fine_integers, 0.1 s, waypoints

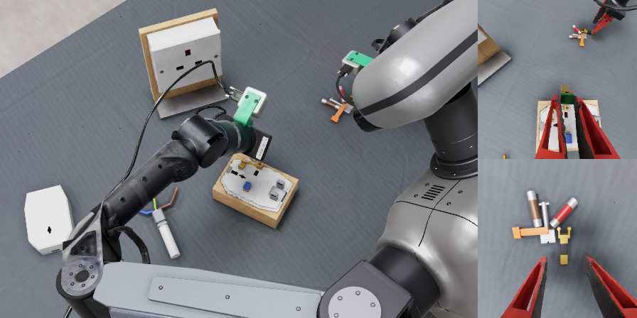R 341 -267 35, 20 3 -98, 14 -99 0, 42. L 388 32 156, 10 -65 -75, -96 -26 10, 16. Camera -28 461 1132, 36 -33 -87, -68 -73 0
34119,-26691,3519,-31042,-2118,-3239,4186,38836,3190,15650,20570,-15054,6782,1599

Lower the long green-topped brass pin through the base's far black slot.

34134,-26685,3521,-31009,-2033,-3137,4224,39218,5985,15908,22847,-16518,4613,0
